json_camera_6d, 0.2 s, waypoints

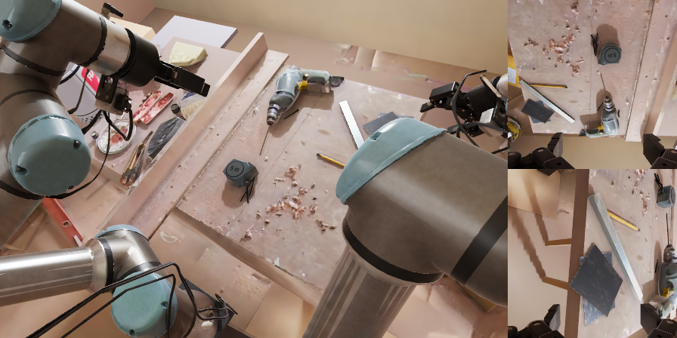R 432 -116 868, -41 19 89, -79 -56 -24, 87. L -121 -158 683, 49 9 87, -80 -34 49, 87. Camera 846, -27 -53 -81
{"right": {"position": [0.432, -0.116, 0.868], "rotation": [-0.455, 0.808, -0.374, -0.793, -0.559, -0.243], "gripper": 0.087}, "left": {"position": [-0.121, -0.158, 0.683], "rotation": [-0.338, 0.936, 0.095, -0.804, -0.340, 0.488], "gripper": 0.087}}

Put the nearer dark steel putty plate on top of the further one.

{"done": true}
